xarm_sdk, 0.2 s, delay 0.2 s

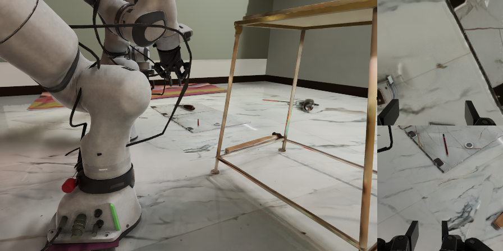R 230 42 316, 23 54 -81, 93 -38 1, 32. L 132 792 138, -1 -1 -100, 96 -27 -1, 80. Camera 82 -837 431, 21 93 -31, 97 -22 0
right.set_servo_cartesian([230.5, 41.8, 316.4, 179.5, -36.1, 68.0])
right.set_gripper_position(307)
left.set_servo_cartesian([132.3, 792.5, 137.9, -179.4, 0.9, 74.6])
left.set_gripper_position(771)

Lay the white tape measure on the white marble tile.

right.set_servo_cartesian([249.4, 105.4, 287.8, 180.0, -40.1, 78.2])
right.set_gripper_position(279)
left.set_servo_cartesian([38.2, 761.2, 150.5, -180.1, 0.4, 62.0])
left.set_gripper_position(835)
